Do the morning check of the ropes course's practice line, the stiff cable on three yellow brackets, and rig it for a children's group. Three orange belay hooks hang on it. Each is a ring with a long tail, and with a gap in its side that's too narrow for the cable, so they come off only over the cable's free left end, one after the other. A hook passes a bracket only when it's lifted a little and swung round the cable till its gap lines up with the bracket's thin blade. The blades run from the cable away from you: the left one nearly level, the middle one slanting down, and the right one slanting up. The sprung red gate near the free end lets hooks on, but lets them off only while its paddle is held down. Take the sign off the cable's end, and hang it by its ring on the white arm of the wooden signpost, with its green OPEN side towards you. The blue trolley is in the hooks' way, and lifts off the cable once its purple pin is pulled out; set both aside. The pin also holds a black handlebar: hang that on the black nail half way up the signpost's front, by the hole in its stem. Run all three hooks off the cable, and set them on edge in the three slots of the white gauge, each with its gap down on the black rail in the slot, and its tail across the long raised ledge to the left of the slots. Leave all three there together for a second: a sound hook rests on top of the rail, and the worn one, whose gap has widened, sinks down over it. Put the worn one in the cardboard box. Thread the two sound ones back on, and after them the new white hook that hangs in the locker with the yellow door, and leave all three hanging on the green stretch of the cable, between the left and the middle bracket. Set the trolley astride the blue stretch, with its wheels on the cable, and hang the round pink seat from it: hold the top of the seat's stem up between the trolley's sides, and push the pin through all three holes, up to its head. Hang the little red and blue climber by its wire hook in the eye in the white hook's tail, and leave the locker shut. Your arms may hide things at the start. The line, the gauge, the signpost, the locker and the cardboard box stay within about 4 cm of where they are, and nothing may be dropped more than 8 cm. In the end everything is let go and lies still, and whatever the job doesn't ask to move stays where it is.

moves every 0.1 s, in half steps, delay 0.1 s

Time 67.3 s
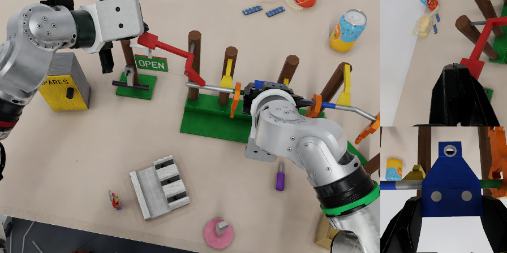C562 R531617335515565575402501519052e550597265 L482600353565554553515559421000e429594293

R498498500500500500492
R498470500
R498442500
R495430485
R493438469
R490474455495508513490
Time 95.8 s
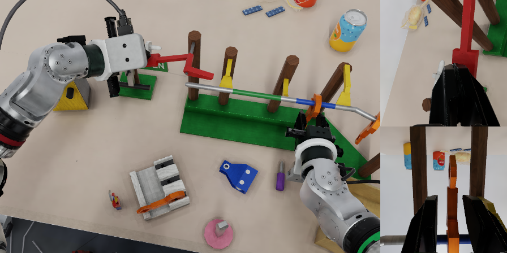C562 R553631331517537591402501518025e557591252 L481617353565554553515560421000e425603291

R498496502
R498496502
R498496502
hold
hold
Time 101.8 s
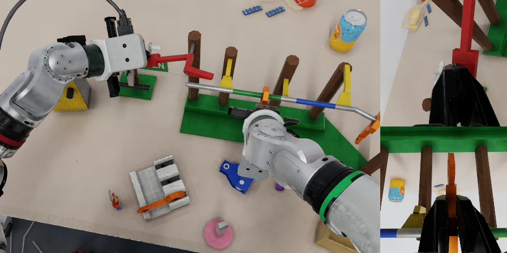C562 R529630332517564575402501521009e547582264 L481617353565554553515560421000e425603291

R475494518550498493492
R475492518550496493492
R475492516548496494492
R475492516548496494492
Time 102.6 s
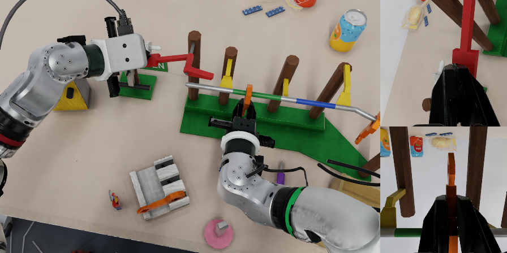C562 R522629337521520596402501521009e543597271 L481617353565554553515560421000e425603291

R464496502506496501492
R470498503
R480500500
R480500500
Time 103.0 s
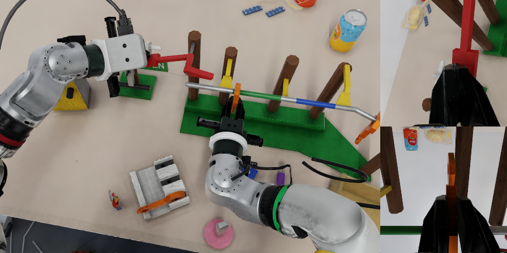C562 R518629338520518596402501520009e541599273 L481617353565554553515560421000e425603291

R480500500
R478500501
R478500501
R477500499
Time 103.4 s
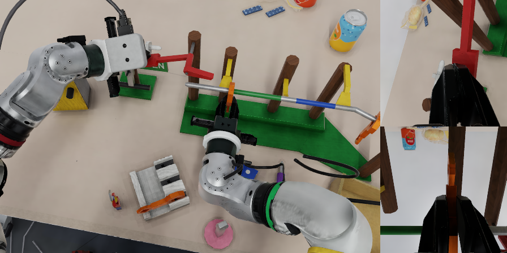C562 R515629338520518596402502520009e539599274 L481617353565554553515560421000e425603291

R478500501
R484500500
R487500499
R493500497
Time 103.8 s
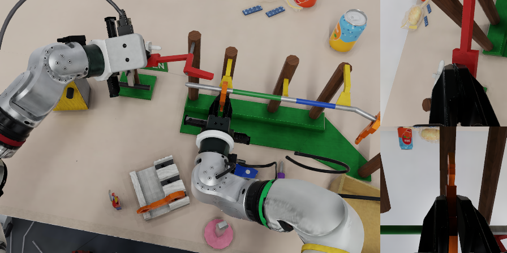C562 R513629338520518596402502520009e538600275 L481617353565554553515560421000e425603291

R493500497
R495500497
R495500497
R496500499
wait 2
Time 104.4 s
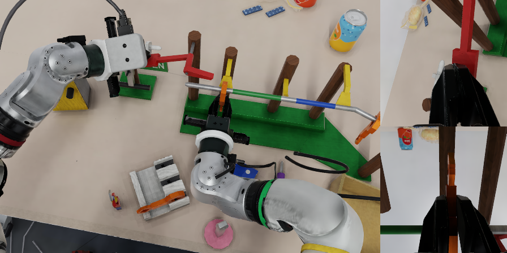C562 R513629338520518596402501520009e538600275 L481617353565554553515560421000e425603291

hold
hold
R485500505
R470498511
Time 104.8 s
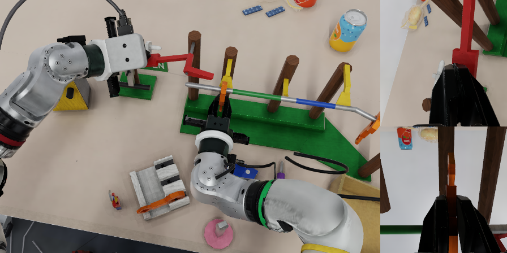C562 R512629338520517597402500520009e537600276 L481617353565554553515560421000e425603291

R457500511490498502492
R459500509478500503492
R460500505464502506492
R459500501459502507492
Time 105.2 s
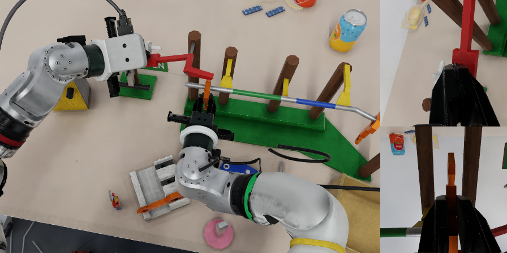C562 R503629340517531594402501518009e532598278 L481617353565554553515560421000e425603291

R451502502464502506492
R442502505473502506492
R450498495475504506492
R461496480470506504492
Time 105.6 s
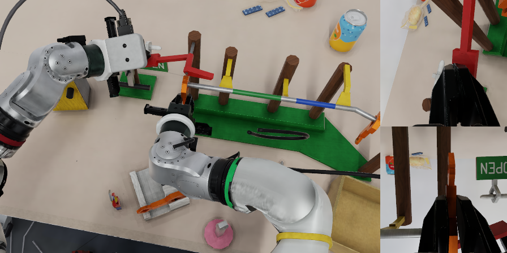C562 R493630339514546588401501516009e527594280 L481617353565554553515560421000e425603291

R479494462465506508492
R485496450459506509492
R491502449458510515492
R487506452459514517492
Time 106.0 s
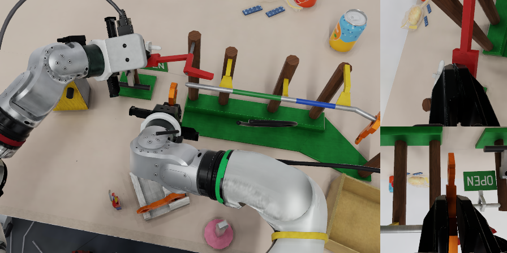C562 R489631331514567573402499520009e525591280 L481617353565554553515560421000e425603291

R491510459464520522492
R492512465466524524492
R491514469469528525492
R492518471471530525492e488492501
